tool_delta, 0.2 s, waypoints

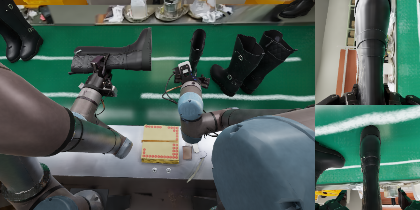R 150 580 480, 19 50 85, -97 -1 23, 88. L -217 488 487, 20 2 98, 5 100 -3, 45. Camera 780, -2 88 48, 100 2 0

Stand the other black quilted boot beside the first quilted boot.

R496500510500490500500 L500500500500500500460
